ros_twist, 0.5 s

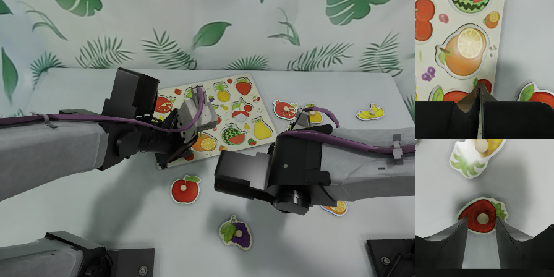R 149 -38 23, 45 -28 -85, -50 -87 2, 32. L 232 142 25, 22 -68 -70, -95 -33 2, 0. Camera 12 114 512, 46 -3 -89, -3 -100 2

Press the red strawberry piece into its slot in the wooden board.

right_twist: {linear: {x: 0.002, y: 0.009, z: 0.023}, angular: {x: 0.08, y: -0.03, z: 0.01}}
right_gripper: {position: 0.000}
left_twist: {linear: {x: 0.001, y: 0.001, z: 0.000}, angular: {x: 0.00, y: 0.00, z: 0.00}}
left_gripper: {position: 0.000}
